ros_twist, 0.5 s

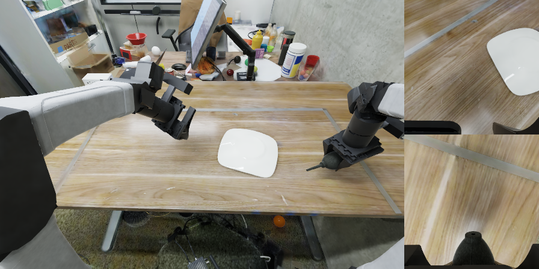R 337 -366 75, 8 -28 -96, -95 -31 1, 43. L 424 116 120, 48 -45 -75, -67 -74 1, 74. Camera 13 24 542, 69 2 -73, 2 -100 -1

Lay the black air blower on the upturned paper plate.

right_twist: {linear: {x: 0.054, y: 0.110, z: 0.025}, angular: {x: 0.00, y: 0.00, z: 0.34}}
right_gripper: {position: 0.039}
left_twist: {linear: {x: 0.000, y: 0.000, z: 0.000}, angular: {x: 0.00, y: 0.00, z: 0.00}}
left_gripper: {position: 0.074}
